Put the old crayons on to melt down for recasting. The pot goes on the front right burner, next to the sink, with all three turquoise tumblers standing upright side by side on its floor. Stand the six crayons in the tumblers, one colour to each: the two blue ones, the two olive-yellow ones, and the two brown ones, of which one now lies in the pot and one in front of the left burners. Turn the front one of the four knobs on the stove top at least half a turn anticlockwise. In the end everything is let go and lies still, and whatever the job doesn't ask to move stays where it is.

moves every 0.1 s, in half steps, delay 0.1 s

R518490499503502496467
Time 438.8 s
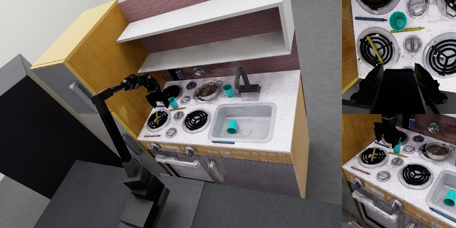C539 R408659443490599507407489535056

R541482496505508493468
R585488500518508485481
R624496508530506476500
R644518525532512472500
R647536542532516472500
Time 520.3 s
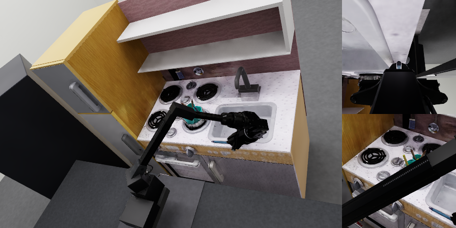C539 R468681392427560531541503591008

R500508500498500498494
R502508500498500498494
R502506500498500498494
R498480500501500496494
R496454501503498496494
R505428523498494473494
R512404544491488452494
R516396567489484440494
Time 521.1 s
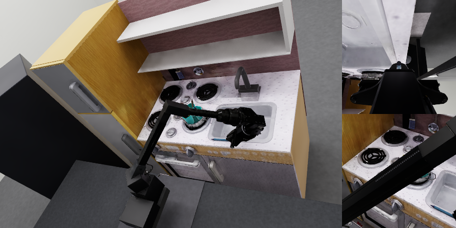C539 R469675393434568531543501590007

R509398590489482436494
R494410598487480435494
R481418600485478437494
R461424599483476439494
R445430601483474439494
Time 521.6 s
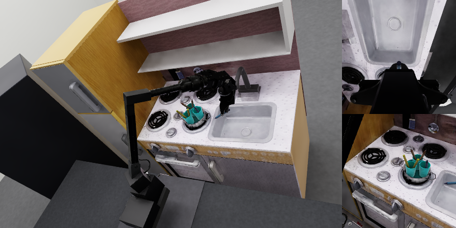C539 R473656411479597513535495593007

R421438598482474443494
R401444595480474444494
R398466578482474455494
R399484566489476468494
R428506538490484484494
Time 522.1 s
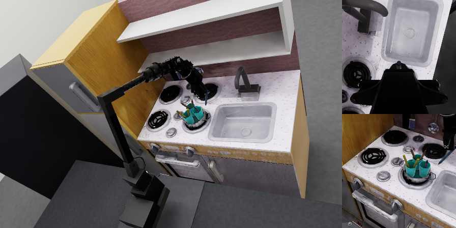C539 R459647429525597495524498597007

R457518516491488495494
R479514503492494497494
R490504499
R493502495
R497500493
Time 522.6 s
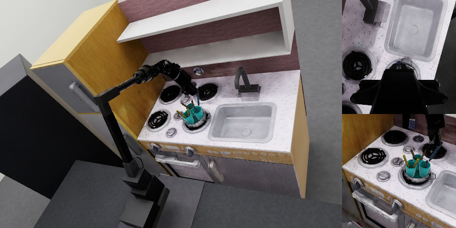C539 R452648433531595494518500598007

R497500495
R496498497
R496500497
hold
hold
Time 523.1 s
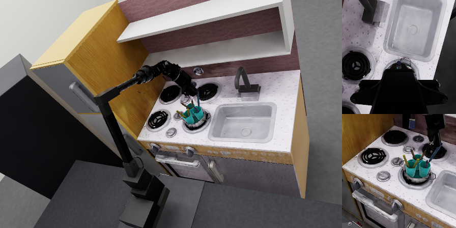C539 R451649433531595493518501598007

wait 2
R498514500500498500494
R496528499
R492536501500498502494
R490540501
R492530501
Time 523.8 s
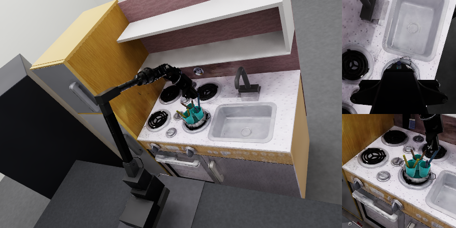C539 R450653433531595494517501598007

R494526501500498502494
R494524501
R494522501500500502494
R496520501
R496520501500500502494
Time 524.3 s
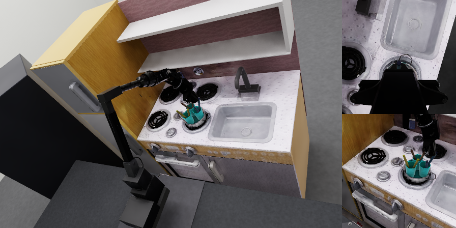C539 R449658433530595494517501599007

R496520501
R496520501502500502494
R496514499500500502514
R498508500500502502510
R498506500500500502506
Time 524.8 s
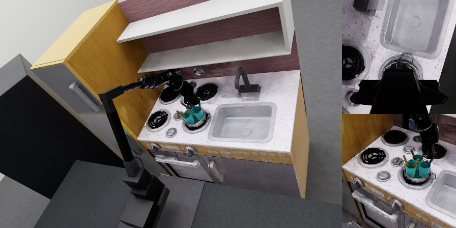C539 R448660433530595494517501599013

R500504500
R500504500
R498506500
hold
hold
hold
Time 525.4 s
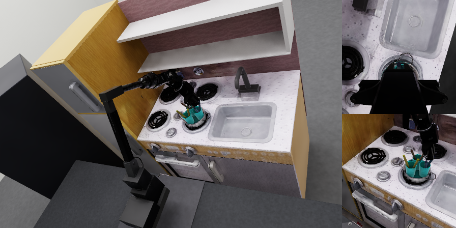C539 R448661433530595494517501599016

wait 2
R497472506502504500500
R495444509506506499500
R468436481505506505500
R444432457505506509500
R417460445508510511506
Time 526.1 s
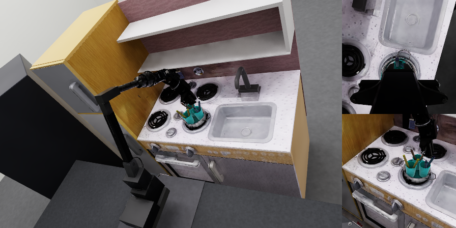C539 R445655430527596493520501598016

R399498443512512516506
R388532465509514520500
R386550491505516519500
R395564525505512519500
R402570546507510519500
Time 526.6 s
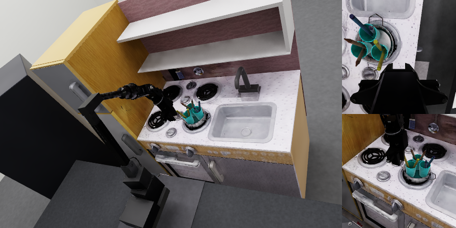C539 R421660423510599498536498593022

R430578536502508514500
R452576523500504512500
R476552513499504508500
R489532504
R497510506
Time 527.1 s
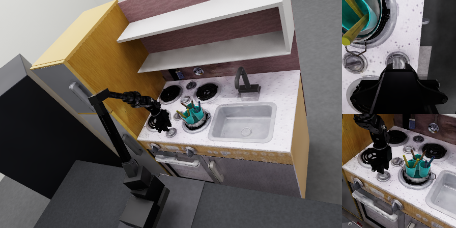C539 R408676427499600498541502591022

R499500506
R499498508
R499498508
R499498506
R499498506
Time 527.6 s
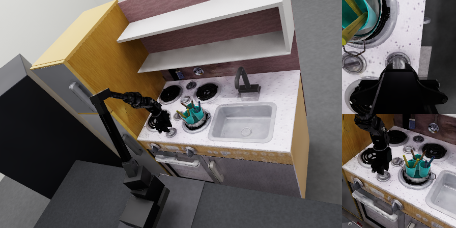C539 R408677428499600498541502591022

R499498504
hold
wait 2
R498508502
R498516502
R498514500
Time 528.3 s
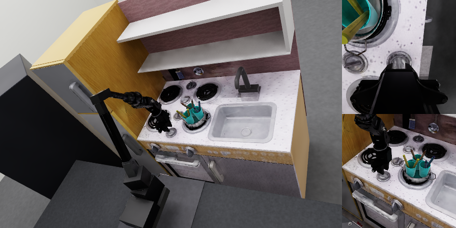C539 R408678429499600499542501591022

R498514498
R500514500
R500516498
R498512498
R500510498
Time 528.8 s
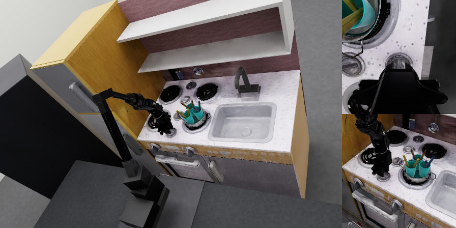C539 R408681429499600499542502591022

R500510498
R500506500500500500478
R500502500500502500478
R500500498500500500491
R500500498500504500492
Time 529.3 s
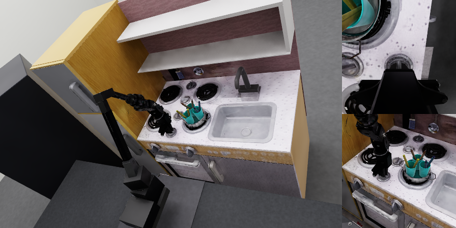C539 R408682428499600499540502592008

R500502500500504500492
R500502500500504500492
R500500500500476500492
R500500500500452500492
R500500500500422500493
R500500500500400500494
R500502500500398500494
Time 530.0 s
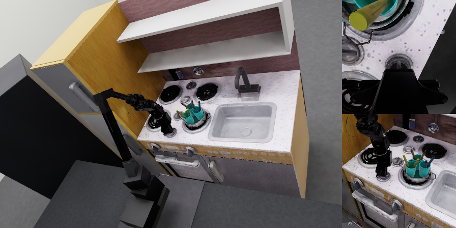C539 R407682428499600499501501600007

R500502500500398500494
R500500500500398500494
R500500500500398500494
R500502498498398500494
R500502498498398500494
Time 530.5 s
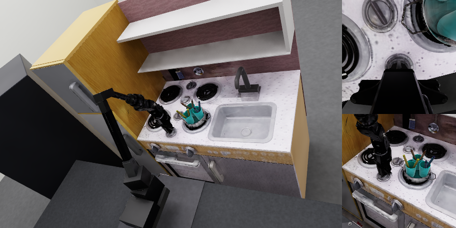C539 R406682427501600499421501561007

R498500500500398500494
R500500498500398500494
R500502500500398500494
R500500500500398500494
R500500498500398500494
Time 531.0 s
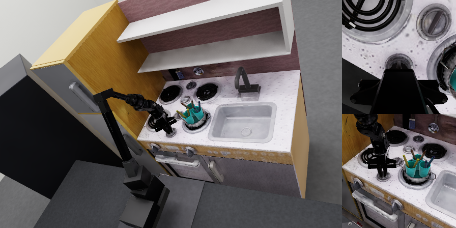C539 R407682425501600500404501473007

R500500500500398500494
R500500500500398500494
R500500498500398498494
R500500498500398498494
R500500500500396500494
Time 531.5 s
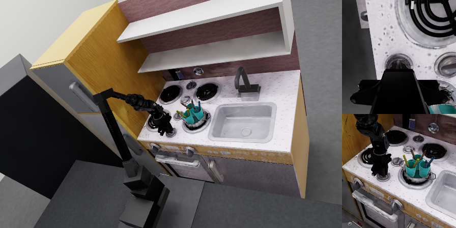C539 R409682425501600501463502407007

R500500502500414500494
R500500500500432500494
R500502498500460500494
R500502498500486498494
R500500500500492498494
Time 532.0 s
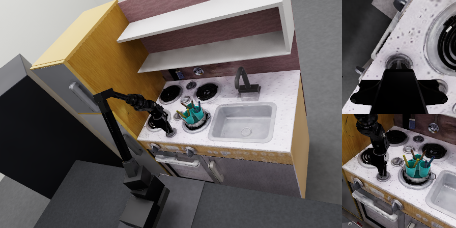C539 R409682426500600502518502402007

R500500500500492500494
R508500499500496498516
R516498498501500496516
R512490498500500498511
R508482499
R505470495
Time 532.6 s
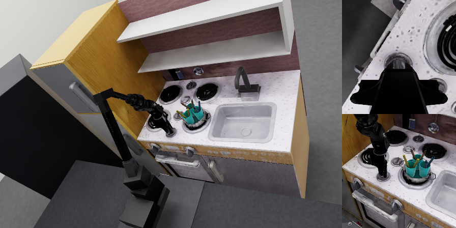C539 R410682426501600503519502402021

R502462486496498499500
R502440498
R503428507502496498500
R505434509506496499500
R503444505
